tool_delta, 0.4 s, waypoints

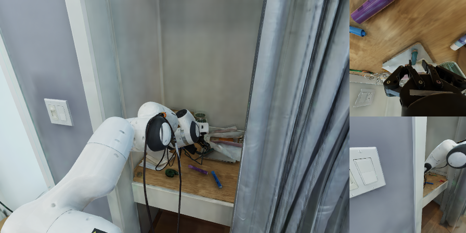R 173 699 1032, 45 83 33, -56 -2 83, 40. Camera 761, -1 42 91, 100 2 0

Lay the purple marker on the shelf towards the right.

R522474460512516533499
